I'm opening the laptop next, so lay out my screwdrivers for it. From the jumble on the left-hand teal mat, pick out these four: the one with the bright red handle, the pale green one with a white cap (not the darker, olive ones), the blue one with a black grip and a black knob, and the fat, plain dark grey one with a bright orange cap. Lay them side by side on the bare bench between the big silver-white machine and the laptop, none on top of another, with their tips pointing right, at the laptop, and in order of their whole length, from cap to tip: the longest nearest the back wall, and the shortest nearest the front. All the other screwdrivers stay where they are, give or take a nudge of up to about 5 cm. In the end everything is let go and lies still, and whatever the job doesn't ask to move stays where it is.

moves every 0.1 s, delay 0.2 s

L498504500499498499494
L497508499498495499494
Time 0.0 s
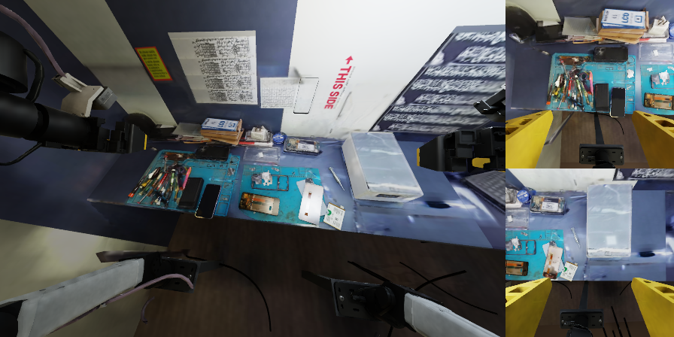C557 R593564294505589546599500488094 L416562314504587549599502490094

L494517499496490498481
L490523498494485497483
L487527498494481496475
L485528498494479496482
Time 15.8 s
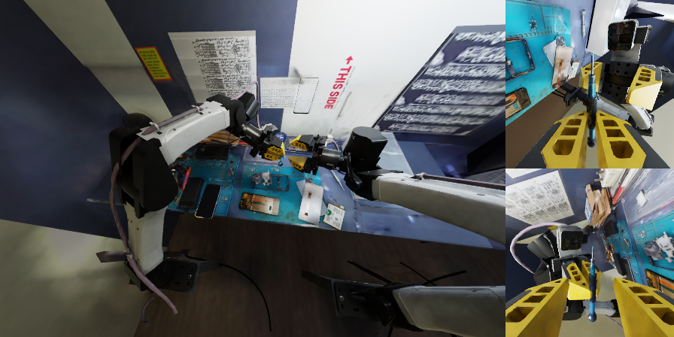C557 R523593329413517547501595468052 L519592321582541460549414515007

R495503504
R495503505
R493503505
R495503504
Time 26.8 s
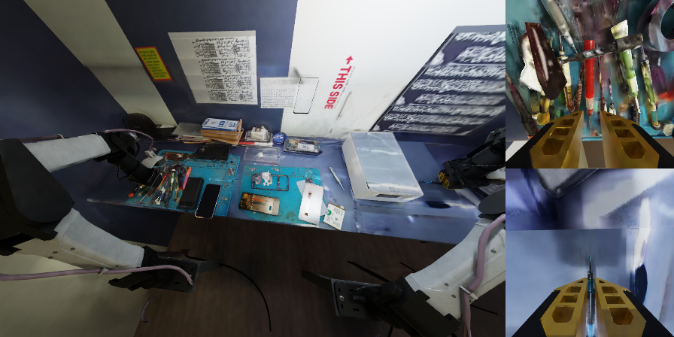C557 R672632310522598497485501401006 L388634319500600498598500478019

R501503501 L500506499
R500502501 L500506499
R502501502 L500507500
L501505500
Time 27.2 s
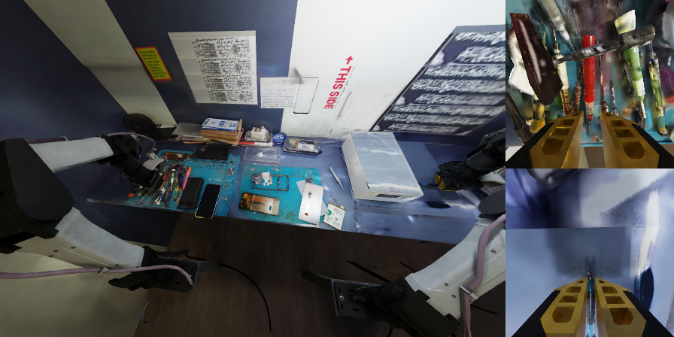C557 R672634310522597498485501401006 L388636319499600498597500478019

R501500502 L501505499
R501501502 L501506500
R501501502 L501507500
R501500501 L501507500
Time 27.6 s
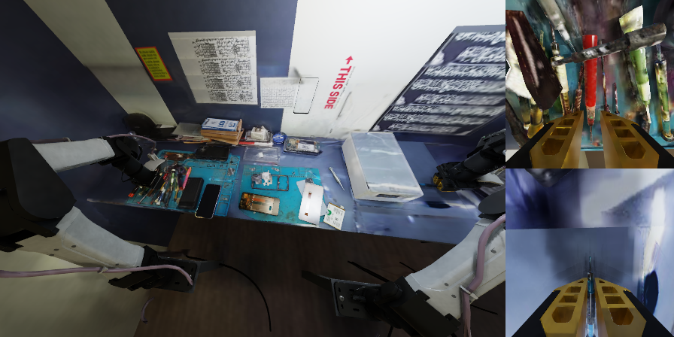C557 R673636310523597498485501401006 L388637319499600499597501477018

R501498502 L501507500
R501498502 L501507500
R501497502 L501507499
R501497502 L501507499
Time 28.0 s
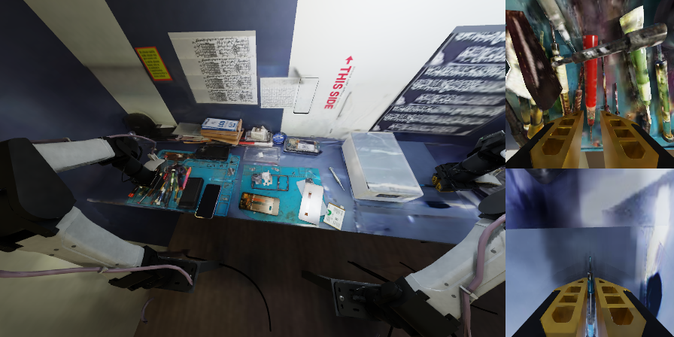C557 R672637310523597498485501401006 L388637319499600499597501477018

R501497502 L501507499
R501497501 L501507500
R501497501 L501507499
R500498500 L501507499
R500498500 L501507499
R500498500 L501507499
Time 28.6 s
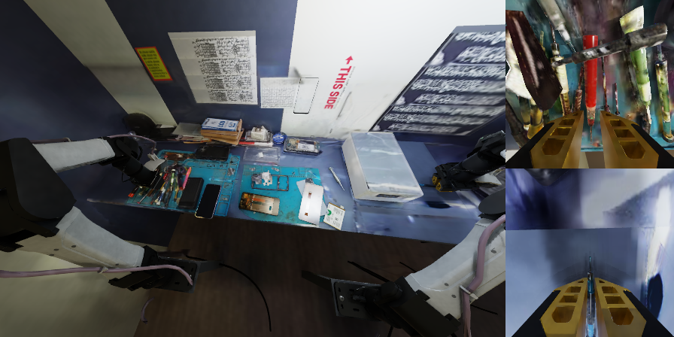C557 R673637310523597498485502401006 L388637319499600499597501477018

R500498501 L501507499
R500498501 L501507499
R500498501 L501507499
R500498501 L500507500499500499495
R500498500 L500507500499500499495
R500498500 L500507500
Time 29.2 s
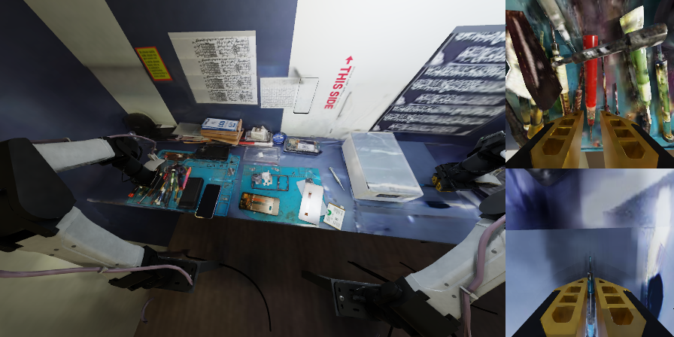C557 R673637310523597498485502401006 L388637319499600499597501477016

R500498500 L500505499
R500498500 L500505499
R500498500 L500505499
R500498500 L500505499
L500505499
L500505499
R500498501 L500505499
L500505499
L500505499
L500505499
L500505499
L500505499
L500505499
L500505499
R500498501500499500522 L500504499499500500486
R500498501500499499522 L500504499499500500486
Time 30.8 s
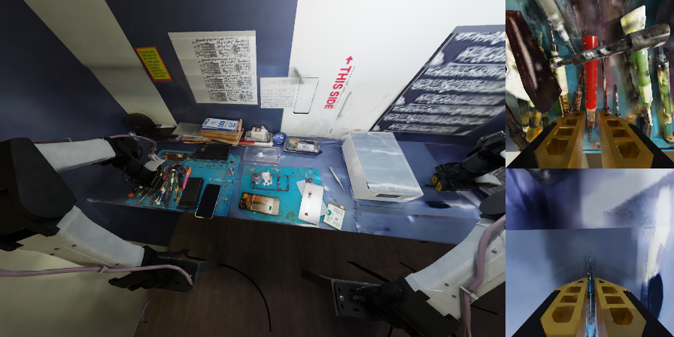C557 R673637310523597499485502401006 L388638319499600499597501477014

R500498501500499499515 L500503499499500499493
L500503499499500499493
L500501499499500499493
L500500499
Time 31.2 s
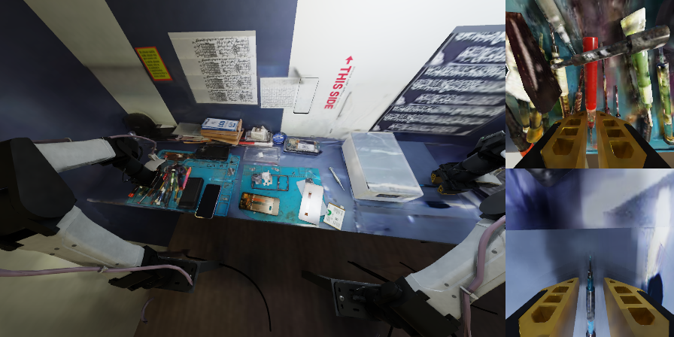C557 R673637310524597499486502401027 L388638320499600499597500477007

R500498500 L500498499497500500493
R500496500 L500496499494500501493
R501492501 L500492499489500502493
R501490501 L499488501486500504493
R502481502 L497485498483500506493
R503472503 L497484497482500508493
R503461503502500498500 L496484496482500508493
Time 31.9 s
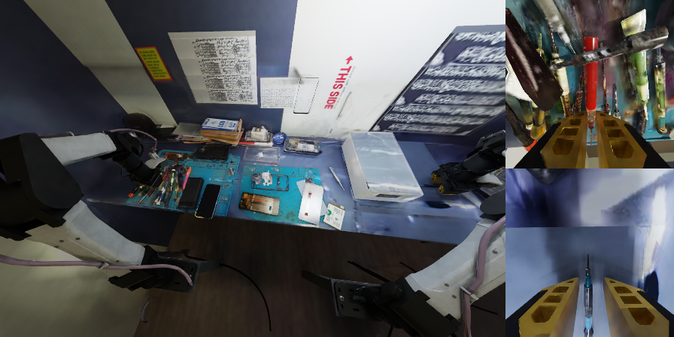C557 R672635309522598497486500401027 L387635319500599486597496477007

R500455501 L496484496484499509493
R502461502503500497500 L496487497489499508493
R500460500503500496500 L495488495492499507493
R494460495 L495487492493500506493
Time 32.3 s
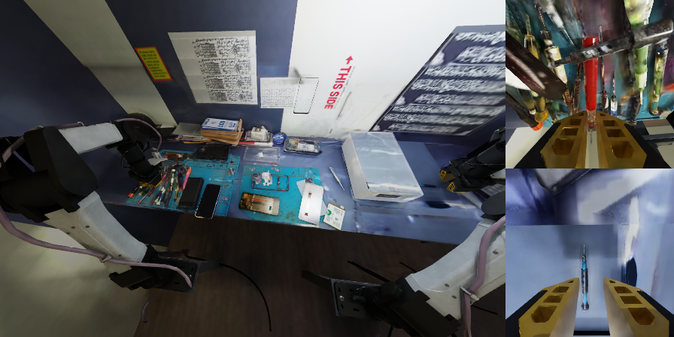C557 R671624308522598497486500401027 L387632317497595468597496477007

R494465494 L495488493494500506493
R493463494502500497500 L495485493498500505493
R490461491502500498500 L495483492501499504493
R490467490 L497482491502500503493
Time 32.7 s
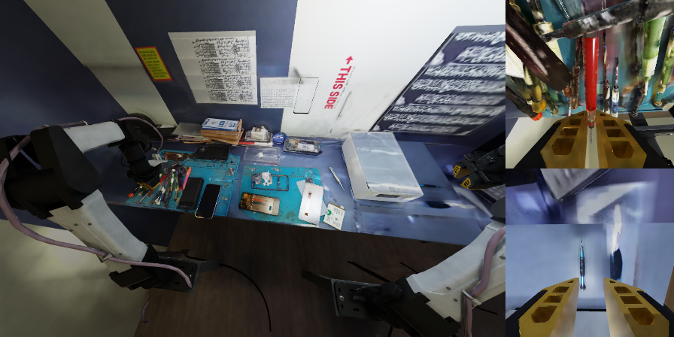C557 R669614306523597498486501401027 L386631314494592461597497477007

R484471492502498500500 L500472489505500502493
R478476493502497503500 L502461490509500502493
R467486496502493507500 L510453496510500502493
R462493502504491510500 L519450500509500501493
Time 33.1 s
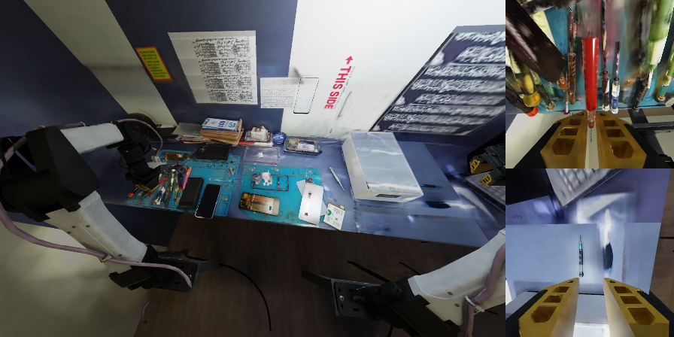C557 R664602302524597500487503401027 L386629310494592461597497478007

R457498507505488512506 L528458503509502499493
R455500510505487513506 L535464509512504497493
R454501510505487514505 L540468511516508494493
R453500510505487514500 L542473507517510491493
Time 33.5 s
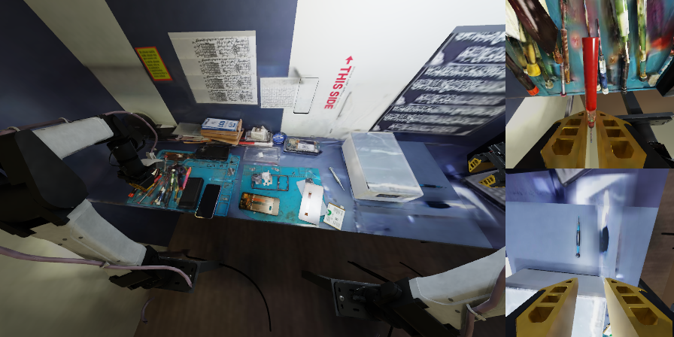C557 R653598302516599506496507400032 L391620310493594466597498474007

R453500510505487514500 L544478506518512488493
R452499510506487514500 L544480507519514487493
R452499509505487514505 L546480506519516486493
R452498509505487515505 L546479506519517486493
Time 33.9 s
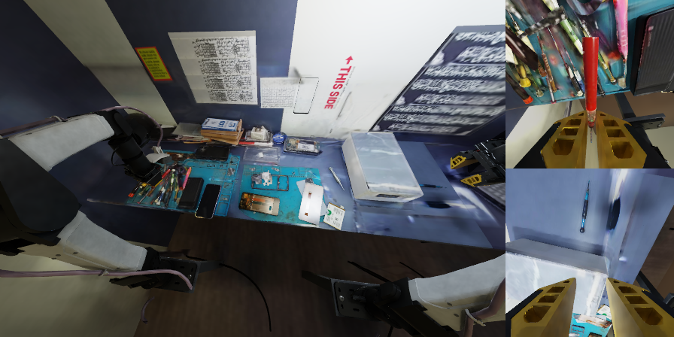C557 R640597303503599512507512401034 L403617312498598480593494464007

R453499509505488515505 L547479505519517485493
R453499509505488515500 L547480505519517485493
R452498508504488515500 L547480504519517485493
R451497508504488515500 L548479504519518485493
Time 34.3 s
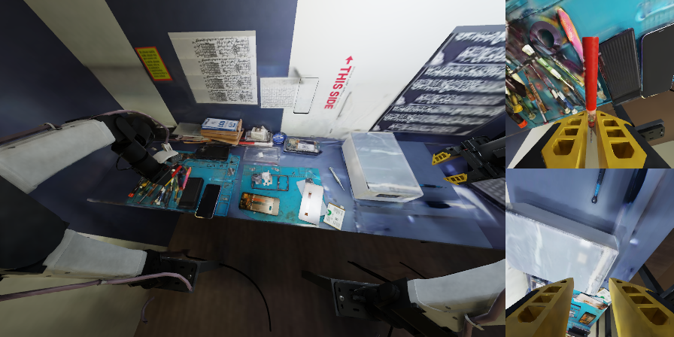C557 R627595306490598517518519403041 L415616313509600496585490448007

R452497508504488515505 L548478503518518484493
R452497508504489516505 L548478503518518484493
R452497508504489516500 L548479502519518484493
R452497508504489516500 L548478501519518484493
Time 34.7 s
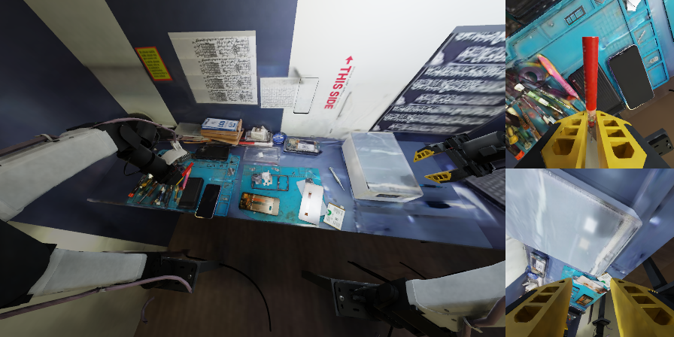C557 R613593307476595519527525407045 L427614316522597510574490434007

R452497507503489516500 L548477500518518484493
R452496507503489516500 L548477500518518484493
R452496507503490516500 L549477499517518484493
R451495506502490517500 L548477498517519484493
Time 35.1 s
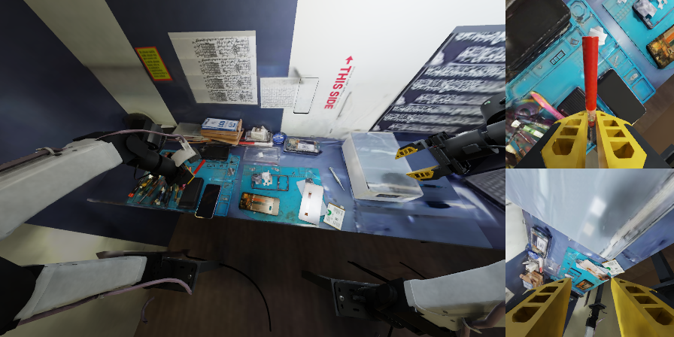C557 R600592309462591518534532411046 L439613318537590521561494421007

R451494505502490517500 L548476498517519484493
R452494506502491517500 L547476496517519484493
R452495506501491517500 L547475495517519484493
R452494505501491517500 L547475494517519484493
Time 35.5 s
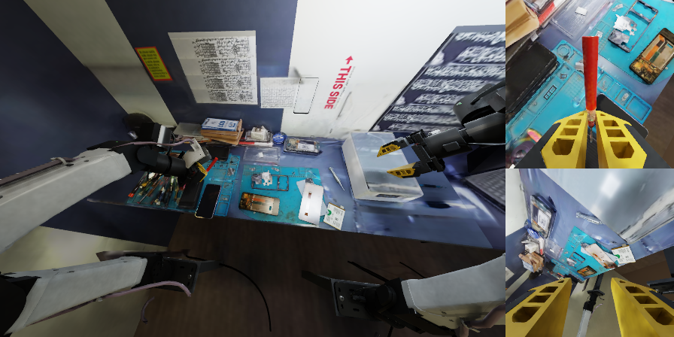C557 R586591311449585516539539416046 L452612320552581528546501411007

R452494505500491517500 L547475494517519484493
R452495505500491518500 L546475493516519484493
R452496505499492518500 L545476492515519484493
R453497506498492518500 L545479491514520485493
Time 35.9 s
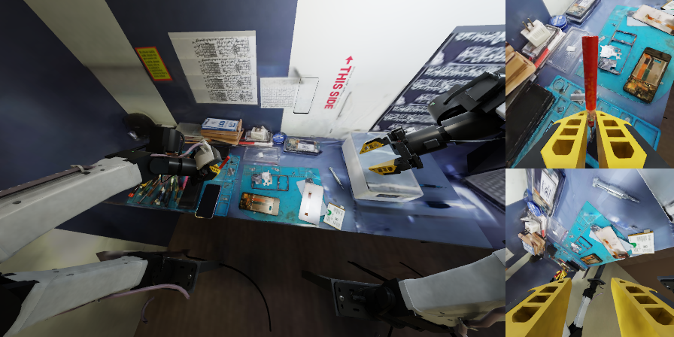C557 R572588313438577512542546422046 L465610322567567532532513406007

R453498506497492518500 L545483490513520485493
R454500507496492518500 L544486490512520486493
R454502509495493518500 L543486489511520486493
R454502510495493518500 L543485489512520487493
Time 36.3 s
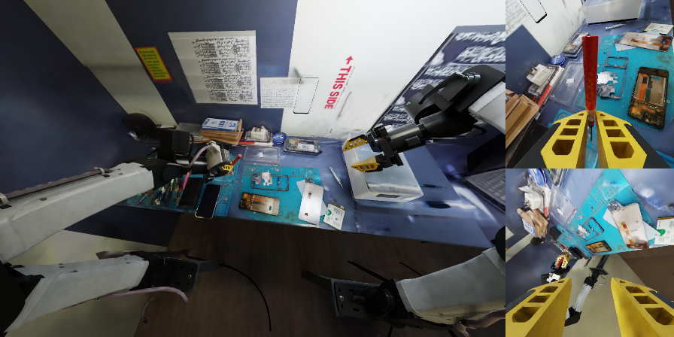C557 R558585313428569507543553427046 L477606324580551531519527406007

R454500510495493518500 L542485488512520487493
R455499511495494518500 L542485488512521487493
R455497513496494518500 L541486489512521488493
R455496514496495518500 L541485490512520488493
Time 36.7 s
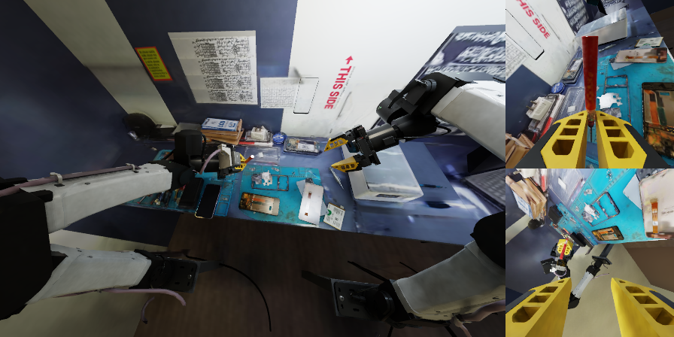C557 R545585313419558498543557430046 L490604325591535523507541409007

R457497513495496516500 L541479493514520487493
R462499512494497514500 L539475495514519487493
R470500510494498511500 L531476494510516490493
R476503509494500509500 L527478493508514492493
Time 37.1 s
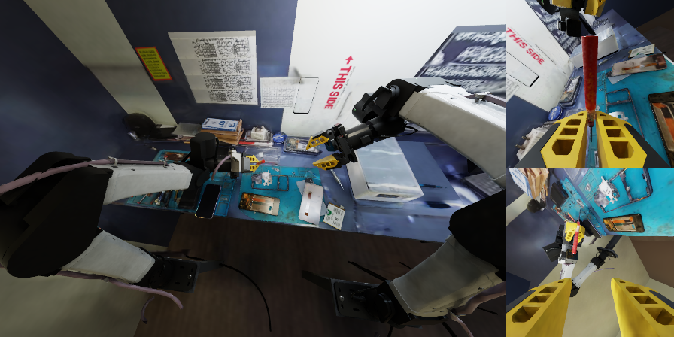C557 R532583315413548492541563433046 L501605325597522511498553415007

R480505508495501507500 L524477494508512492493
R482508505493501506500 L523478495508511492493
R485509501491501504500 L520480494506510494493
R486508500491501504500 L518481495505509495493
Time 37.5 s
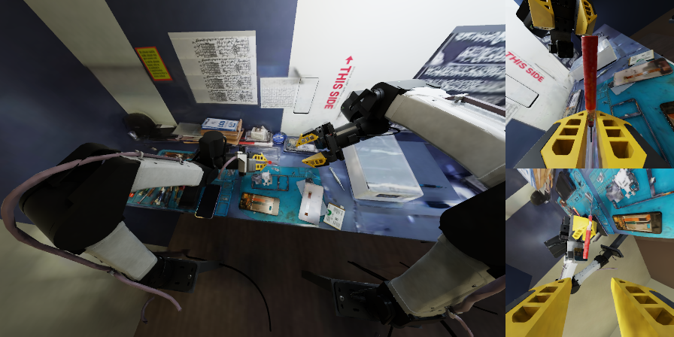C557 R527583317411544492538566435046 L507604325599515504494560420007

R489506500492501504500 L515480495505508495493
R489505499493500504500 L515480495505508495493
R489504499494500504500 L516480495505508495493
R488504499495500504500 L517480495506508495493
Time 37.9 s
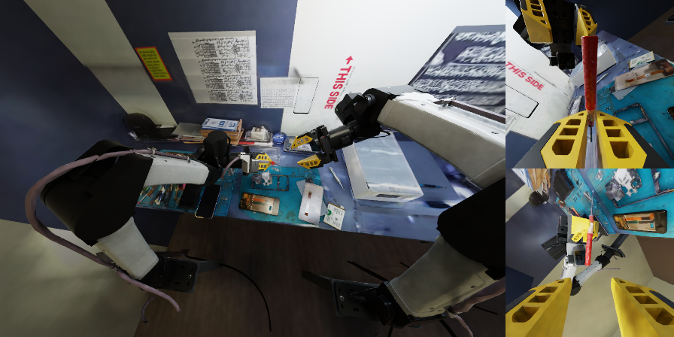C557 R525585317411544491538564433046 L510604325599513500492562422007

R490503499494500504500 L514481495504507496493
R492501499494500504500 L511482495503505496493
R494499499495500504500 L509481495503505497493
R494499499496500504500 L508482495502504497493
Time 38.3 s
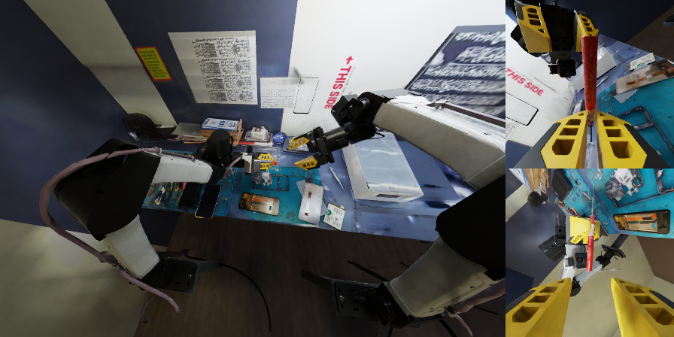C557 R523586317411544491538564433046 L512603325599510497491565425007

R494500499496500503500 L508483495501504498493
R494500499496500503500 L508483495501504498493
R495500500496500503500 L507485496501504498493
R497501500497500502500 L504488497
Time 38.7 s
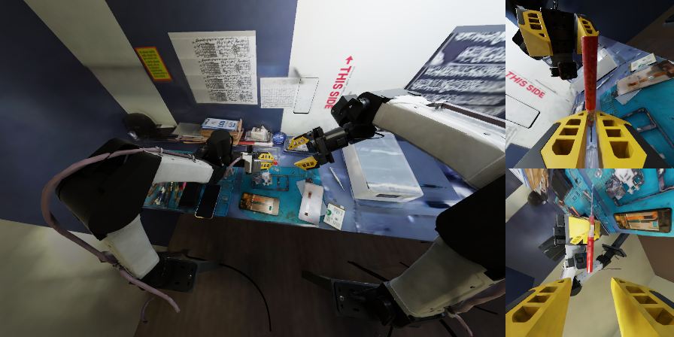C557 R522586317410543490537563432046 L514602324599509495490566426007

R498503501 L501491498
R499504501 L500494499
R500504501 L500494500
R500505501 L500494500
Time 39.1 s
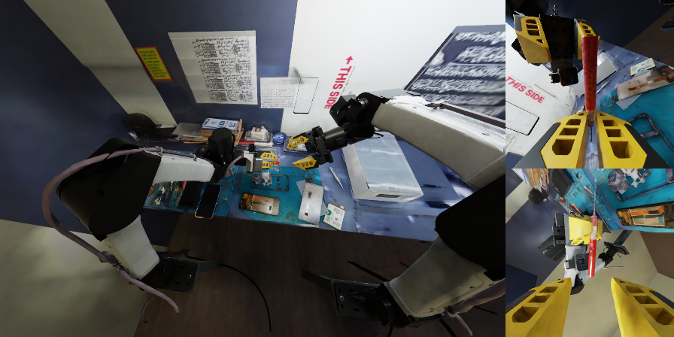C557 R521585317409541490536563431046 L514600323599509493489566425007

R500504502 L500494500
R500504501 L500495500
R500503501 L500496500
hold
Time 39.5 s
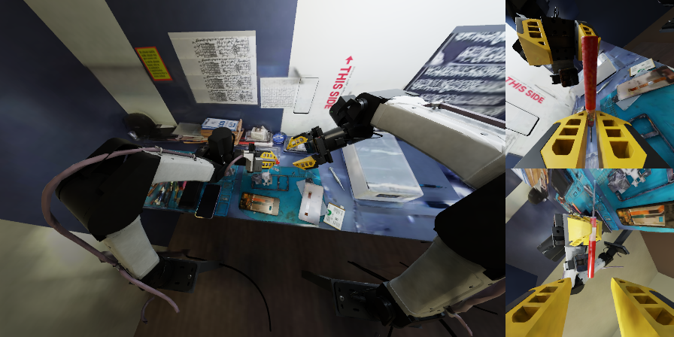C557 R521586317409540490536562430046 L514599323599508493489566426007

hold
hold
R498502500
R495503500500501499500
R489506500500503497500
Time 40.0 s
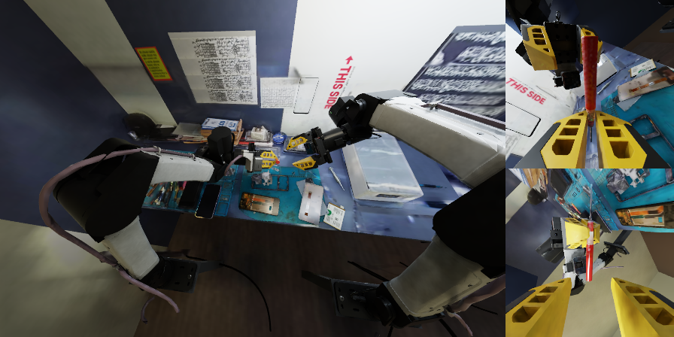C557 R521586317409540490536562430046 L514599323599508493489566426007

R485508497497504496500
R490502494496504496500
R492495493497504496500
R493492496501504496500
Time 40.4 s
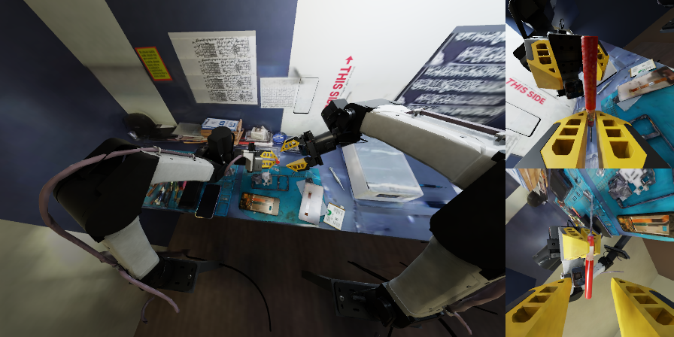C557 R516592318410542490536561429046 L514599323599508493489566426007

R492492495501504496500
R495492495501503497500
R497493495501503497500
R497493497502503498500
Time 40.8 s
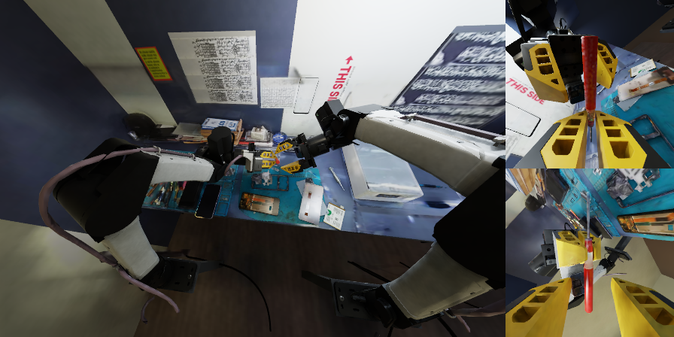C557 R513593318410543491535559427046 L514599323599508493489566426007

R496493496502502498500
R497491496502502498500
R498491496503501499500
R498491497503501499500
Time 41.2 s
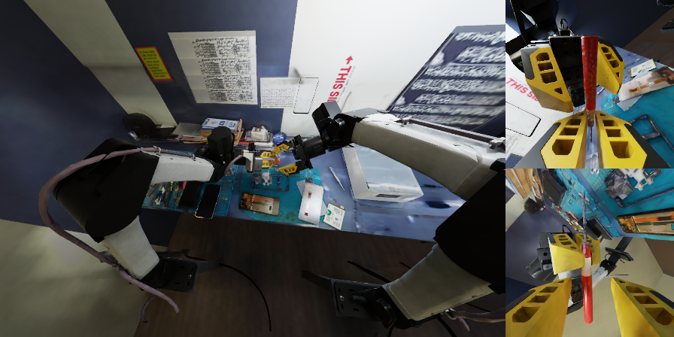C557 R511594318411544492535558426046 L514599323599508493489566426007

R499490497504501499500
R501490497504501499500
R502490497503501499500
R503489497504501499500
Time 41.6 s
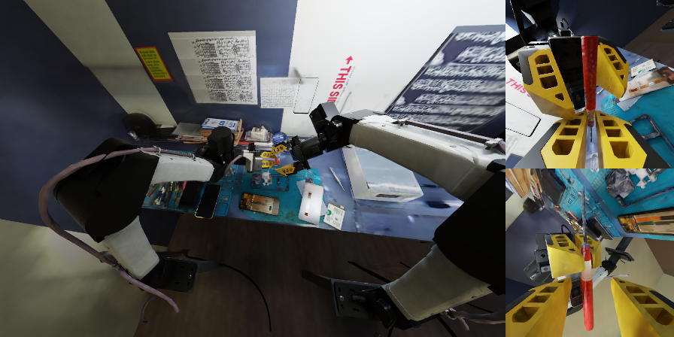C557 R510594317411544492535558426046 L514599323599508493489566426007

R503489498504501499500
R503489498504501499500
R502490498504501499500
R501494499
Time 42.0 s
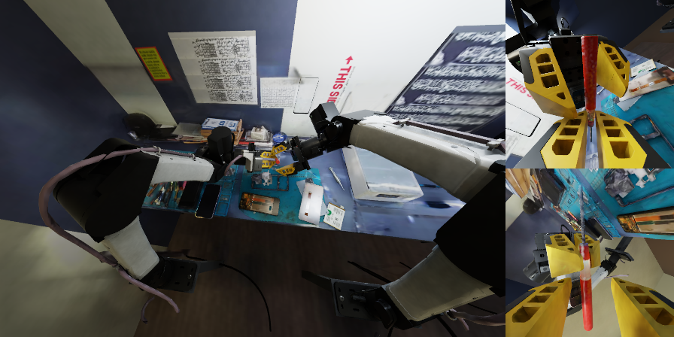C557 R510593317411544493535558427046 L514599323599508493489566426007

hold
hold
hold
hold
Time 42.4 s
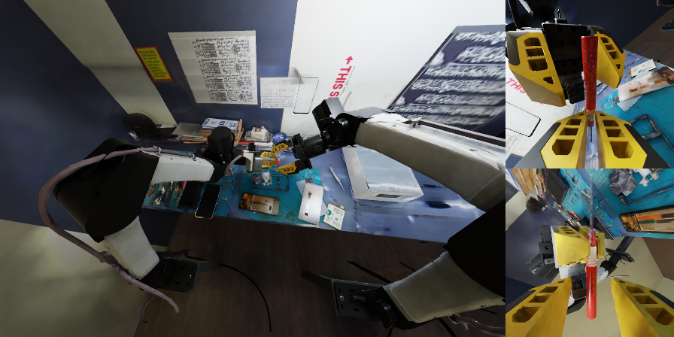C557 R510591317411545494535560428046 L514599323599508493489566426007

R499501500500500500460
R499501500500500500460
R499501499499500500477
R499500500499500500491
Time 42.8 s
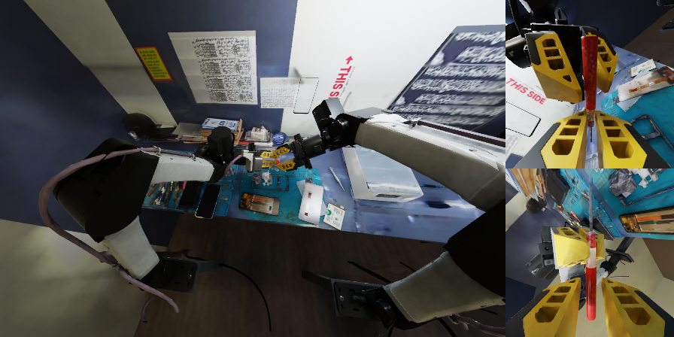C557 R510592317411545495535560428009 L514599323599508493489566426007

R499500500499500500491
R499500500500500500491
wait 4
L500500500500500500526
L500500500500500500526
L500500500500500500518
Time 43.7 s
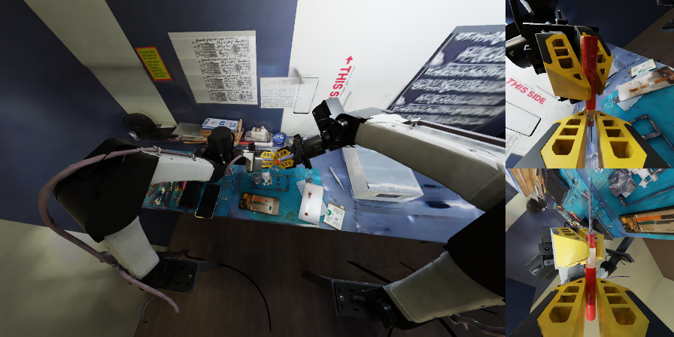C557 R510592317411545495535560428009 L514599323599508493489566426014

R502500501
R502500501
R502501501
R506499501 L496500500
R509496501 L492500501
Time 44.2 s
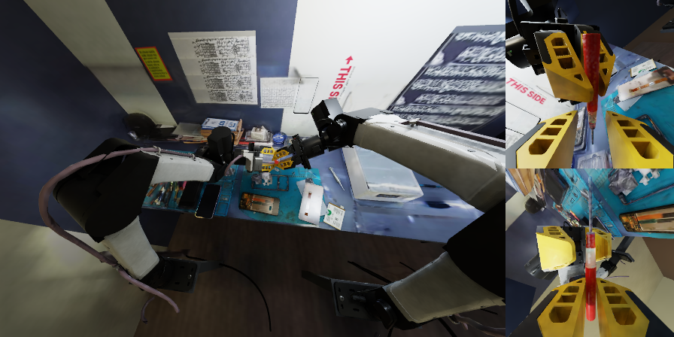C557 R509592317411545494535559428009 L515599323599508493489566426031

R517493501 L481499501
R526488504502501500491 L473500500499499501500
R534487508504503497491 L462504500495496503500
R537487510505504495491 L458509498492494505500
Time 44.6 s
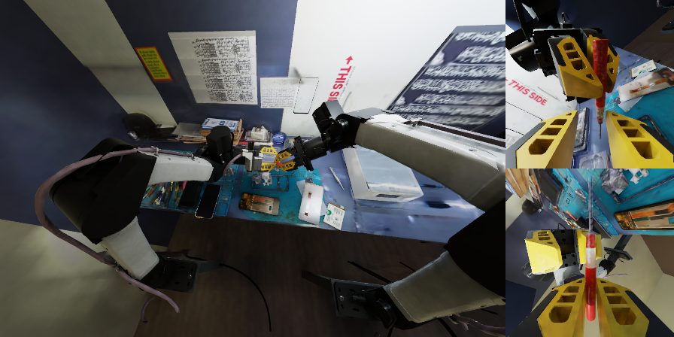C557 R514592315412547492536554424009 L512596324600507494490567427032

R540490509506505492491 L456512495489491507500
R542493508506506490491 L456513494487489508500
R544494506506506489491 L456513496487487508500
R544494506506507488491 L456514499488485508500
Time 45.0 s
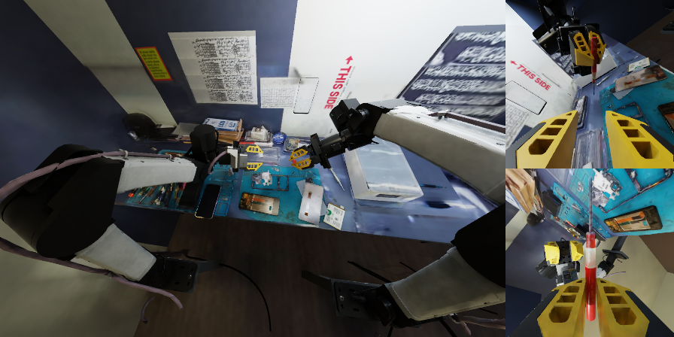C557 R526592316415553496534549420009 L499597324599514502493557418032

R545494506505507487491 L455516499487484509500
R545495505504507486491 L455517499487484510500
R546496505503507486491 L455516499488484510500
R547496505503507486491 L456515499488484510500
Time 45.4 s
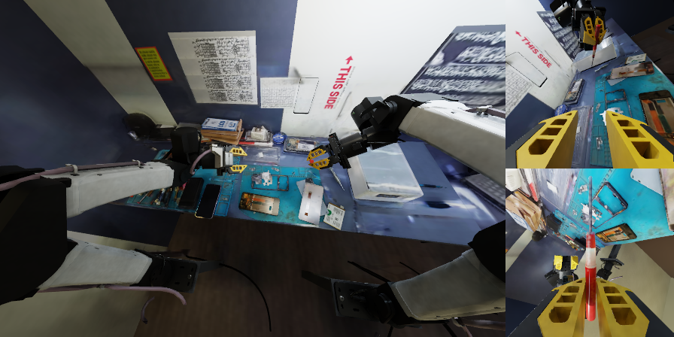C557 R540593316422563502533544416009 L485598323596525515502543410032

R547496505503507486491 L455517498488484509496
R547496504503507485491 L455517498488484509500
R547496503503507485491 L455518498487484510500
R548496503502507485491 L456518498486485510500
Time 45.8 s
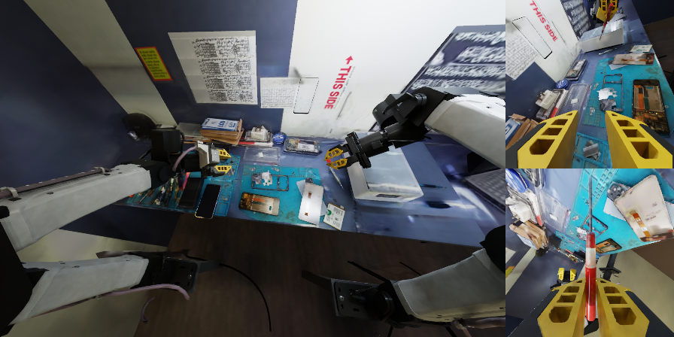C557 R554594316432573507530537412009 L471600323589538527515531406029

R548496503501507485491 L457515500488485510500
R548497503501507485491 L457509503490485510500
R548499502500507485491 L457506504491485510500
R549500501499507485491 L456506504491485510500
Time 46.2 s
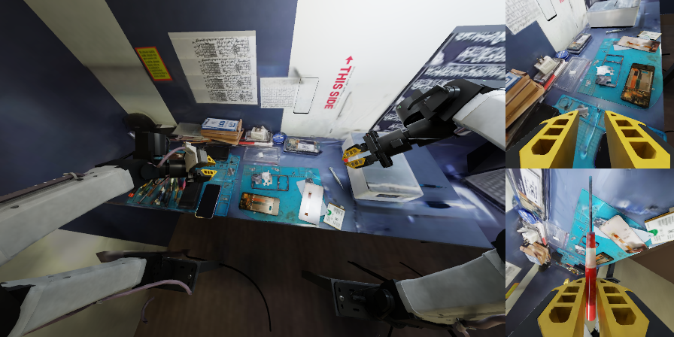C557 R568594316443581512526532409009 L457605321578553533529515406029

R550501501498507485491 L456507503490485510495
R550502502498507485491 L455508503489485510495
R550505502497507485491 L455507503489485510500
R550508501495508485491 L455508502488485510500
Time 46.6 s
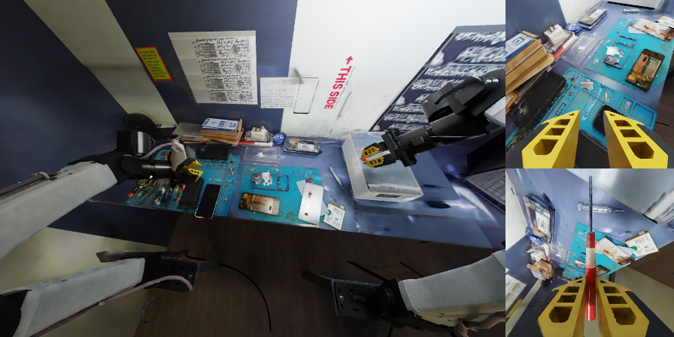C557 R582593316456588517522529407009 L443606321566566537544506410025

R551510500494508485491 L455511501487485510500
R551510500494509486491 L455513501486485509500
R552509500494509486491 L454516500484485509500
R552509499494509486491 L454517500484484509500
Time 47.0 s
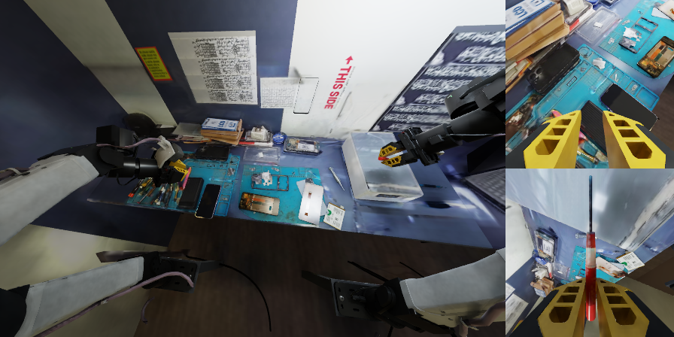C557 R596594316470594518517524404009 L430606321551577538558502419025

R552509499493510486491 L454516499484484509500
R552509498493510486491 L454516498483483509500
R552509499493511486491 L453516497482483508500
R552508498493511486491 L453517497482482508500
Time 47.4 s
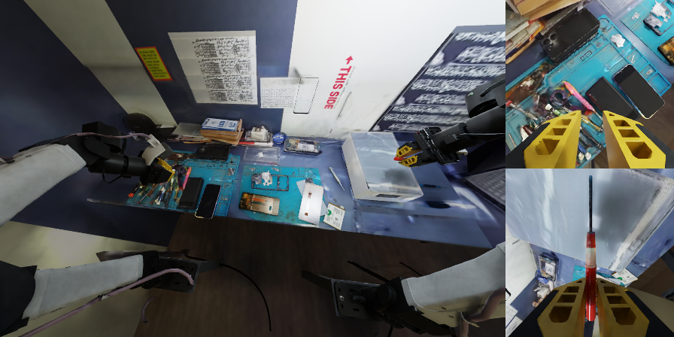C557 R610596316484597517511519402009 L416608320537587534570498428024

R553508497493511486491 L453517496482482508500
R553508496493511486491 L453517495482481508500
R553509496493511486491 L453517495482481508500
R554509497494511485491 L453517494482481509500
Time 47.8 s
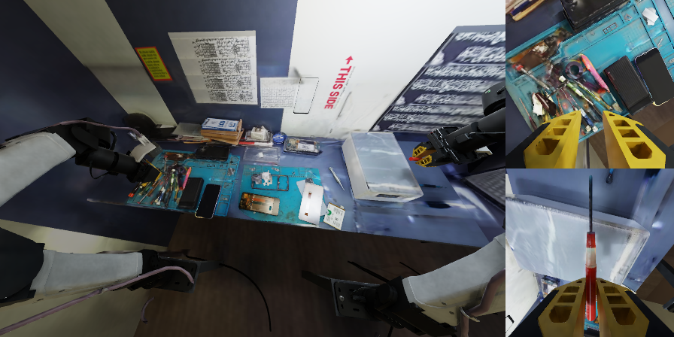C557 R624597315497599514503514401009 L402609320523594525581496442024

R554508497494511485491 L453517494482481509500
R555507497494511485491 L453517493482481508500
R553510498494511486491 L452517492482481508500
R551513499494511486491 L453518491482481508500
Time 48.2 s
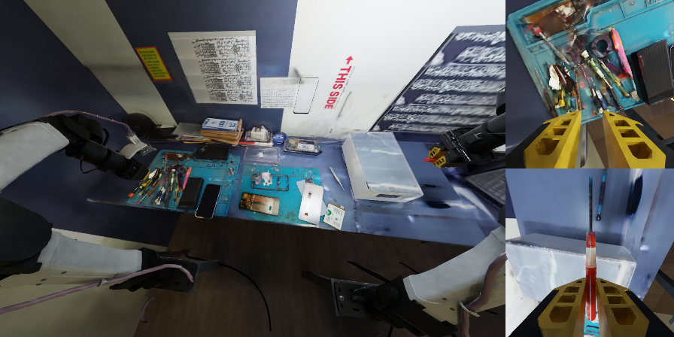C557 R638598315511599509495510401009 L388611320509599514590497457024

R544521503495509489491 L454520492485484507500
R537528505495506492491 L455523492487487505500
R530534507496504495491 L460527491490491502500
R525535508496503497491 L467528491493494500500
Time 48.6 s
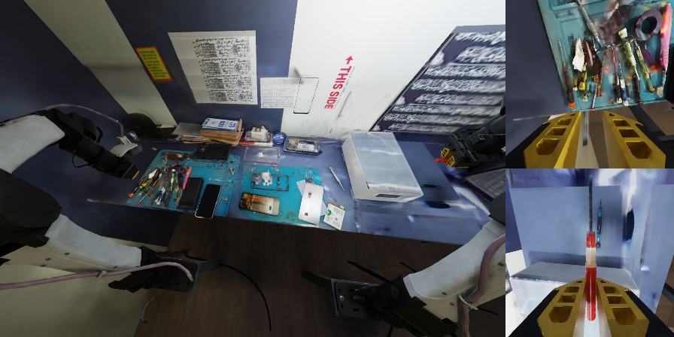C557 R650603317522597506489508401009 L374613320499600502596502472024

R520529505497503498491 L477525491494497499500
R518525504497503498491 L484524495496499499500
R517521503498502498491 L489524497497500499500
R517519503498502498491 L492525496496500498500
